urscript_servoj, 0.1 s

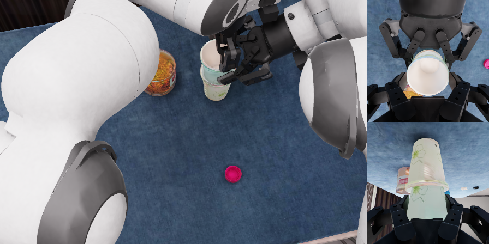R joints -3 32 -12 -113 66 102 -10, 563 -192 108, 0 87 -50, -100 1 1, 58. L joints -26 37 -15 -84 11 120 -1, 563 -187 159, 0 0 -100, -100 -4 0, 68. Camera 22 -1 1038, 42 -9 -90, -21 -98 0
servoj([-0.0562, 0.5597, -0.2036, -1.9637, 1.1523, 1.7820, -0.1809]) # right
rq_move(80) # right
servoj([-0.4510, 0.6522, -0.2669, -1.4734, 0.1904, 2.0959, -0.0192]) # left
rq_move(52) # left

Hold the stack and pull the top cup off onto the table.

rq_move(79) # right
servoj([-0.4497, 0.6428, -0.2693, -1.4673, 0.1876, 2.0803, -0.0176]) # left
rq_move(51) # left
